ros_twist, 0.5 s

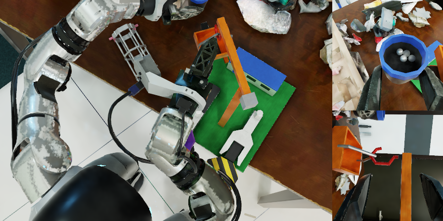R 342 64 287, 96 27 -7, 7 1 100, 59. L 424 167 229, 77 -45 -46, -49 -87 2, 40. Camera 82 -61 987, 18 16 -97, 66 -75 0

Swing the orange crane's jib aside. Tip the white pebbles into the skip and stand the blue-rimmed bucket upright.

right_twist: {linear: {x: -0.133, y: -0.127, z: -0.125}, angular: {x: 0.57, y: 0.65, z: 0.83}}
right_gripper: {position: 0.059}
left_twist: {linear: {x: 0.001, y: 0.000, z: 0.000}, angular: {x: 0.00, y: 0.00, z: 0.00}}
left_gripper: {position: 0.000}
